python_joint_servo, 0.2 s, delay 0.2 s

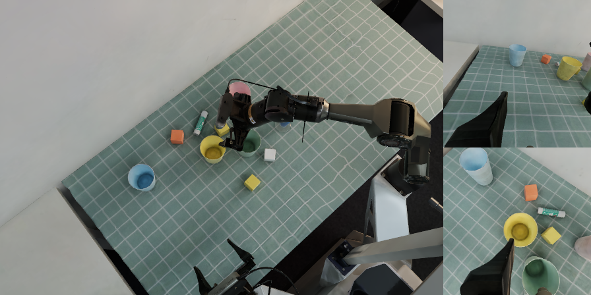R joints 38 115 -104 0 50 -2, 418 32 170, 41 32 -86, 63 -77 1, 100. L joints -1 -1 0 -7 21 -1, 175 282 153, 95 -8 -30, -4 -99 13, 100. Camera 150 282 1161, 22 -19 -96, -65 -76 0
right.servo_j([0.662, 2.014, -1.810, 0.003, 0.865, -0.039])
right.gripper.move(0.100)
left.servo_j([-0.010, -0.017, -0.003, -0.129, 0.371, -0.024])
left.gripper.move(0.100)

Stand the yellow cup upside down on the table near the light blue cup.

right.servo_j([0.704, 2.127, -1.915, 0.002, 0.889, -0.027])
